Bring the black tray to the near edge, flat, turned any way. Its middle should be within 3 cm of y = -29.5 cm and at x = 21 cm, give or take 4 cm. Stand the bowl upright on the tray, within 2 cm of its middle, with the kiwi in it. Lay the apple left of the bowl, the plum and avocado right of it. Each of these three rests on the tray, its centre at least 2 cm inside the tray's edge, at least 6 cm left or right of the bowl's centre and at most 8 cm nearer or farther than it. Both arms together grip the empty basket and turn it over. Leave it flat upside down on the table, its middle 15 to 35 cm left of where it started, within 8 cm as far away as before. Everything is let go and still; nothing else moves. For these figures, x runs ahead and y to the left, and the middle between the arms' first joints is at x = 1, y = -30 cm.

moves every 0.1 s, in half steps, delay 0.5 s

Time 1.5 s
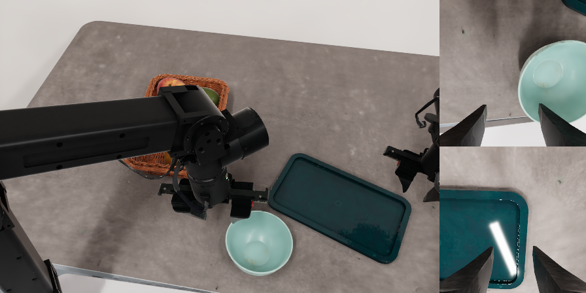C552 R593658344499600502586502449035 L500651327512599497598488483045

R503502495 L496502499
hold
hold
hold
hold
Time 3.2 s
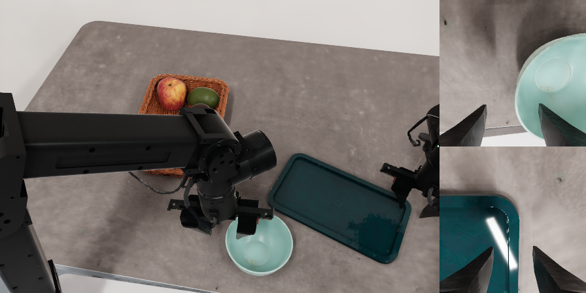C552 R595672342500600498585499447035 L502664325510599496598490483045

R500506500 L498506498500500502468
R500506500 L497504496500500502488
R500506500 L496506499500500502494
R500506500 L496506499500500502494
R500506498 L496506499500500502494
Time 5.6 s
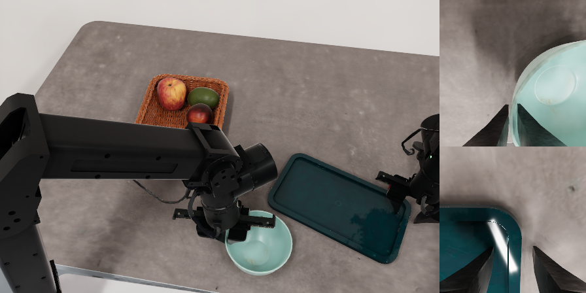C552 R595676343499600500585501448023 L503668325511599497598488483006

R474496489498492498490 L431476512
R445494485498488498490 L458480506497504494495
R421494483498484498490 L488486502499504492495
R411496482500482500490 L502488500499502494495
R410498480500484500490 L510490499499502494495
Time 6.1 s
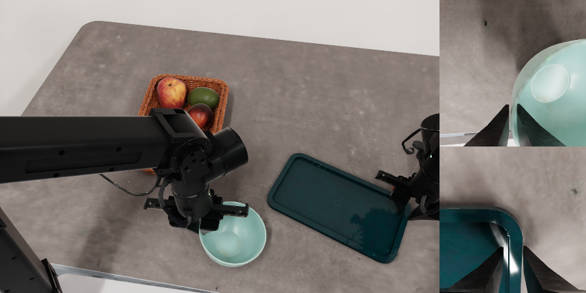C552 R595676343499600500586501448017 L486661328508600498599492485005

R408498480500484500490 L510490499499502494495
R406500481498484500490 L510488501499502492495
R406498481498484502490 L510488501499502492495
R406500479498484502490 L508490501
R404500479498484502504 L506494501
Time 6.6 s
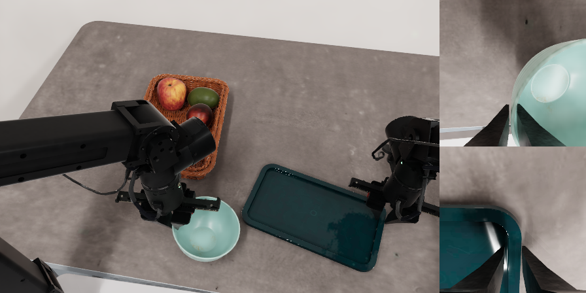C552 R576676339500600500593500462014 L479660329507600497598493484005

R408502478496486503500 L504496501
R414502479496488503500 L502498502
R435502483496492503500
R454504486496494503500
R476504489
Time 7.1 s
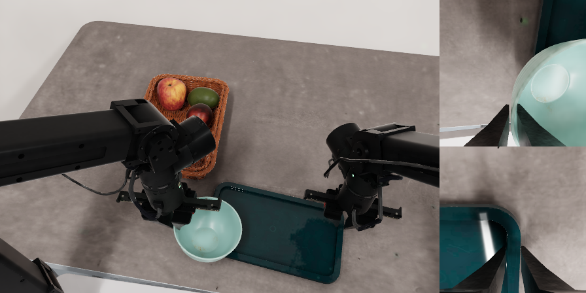C552 R554675336501600501597499477013 L480659328509599496598490483005

R487504492
R491506491497500505520
R493506491497500505521
R493492495496502503514 L514500502
R496476499 L529500502
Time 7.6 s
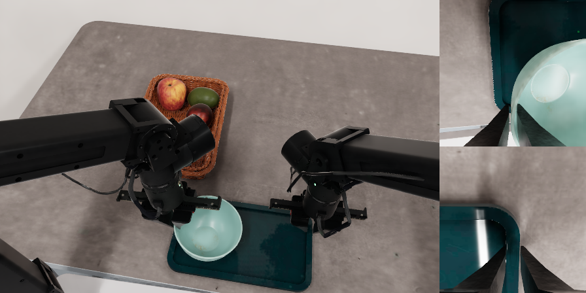C552 R544675334502600501599498484012 L480659328510599496598490483005

R508440515507502505500 L555506505
R520410530515502508500 L574512506
R545406564528502512505 L568524507
R564420584532502512505 L551532507
R577438603538502513508 L525534505
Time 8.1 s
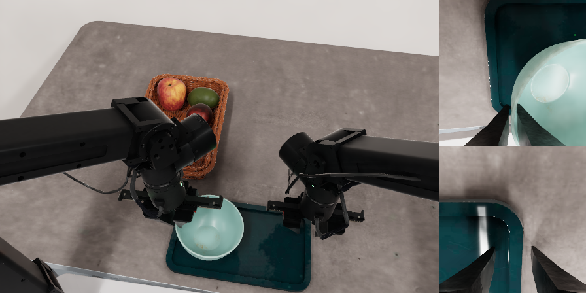C552 R543675334501600500599499483032 L483659329510599496598489482005

R572446611543498516506 L510530503
R573456617545498518508 L500522502
R573460621545498518505 L496518499
R571466621541498517500 L494514497
R568470616538496513500 L492514497501498506495
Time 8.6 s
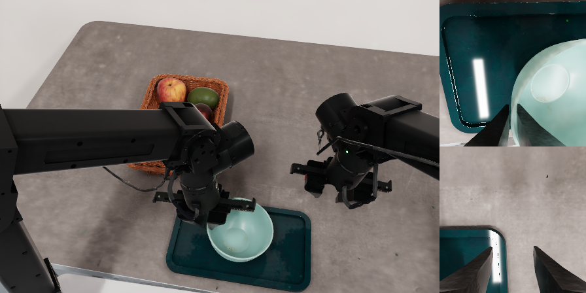C552 R557656351492597522597513479040 L496664330511599496598488482005

R546476588528496510500 L490514497501498506525
R529480561519496505500 L490512497501498506525
R508486531511494505500 L490510497501500506519
R502490516506496503500 L492508497
R497492508506496501500 L494506499
